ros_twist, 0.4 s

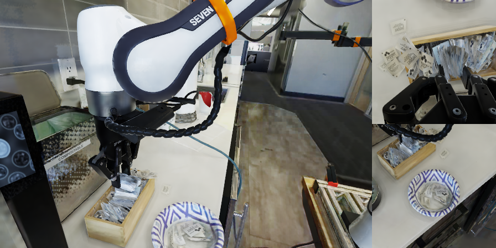R 623 159 95, -2 0 -100, 8 100 0, 32. Camera 379 461 404, 27 -87 -40, -95 -32 6

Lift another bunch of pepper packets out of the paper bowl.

twist: {linear: {x: 0.002, y: 0.000, z: -0.001}, angular: {x: 0.01, y: 0.01, z: -0.01}}
gripper: {position: 0.064}
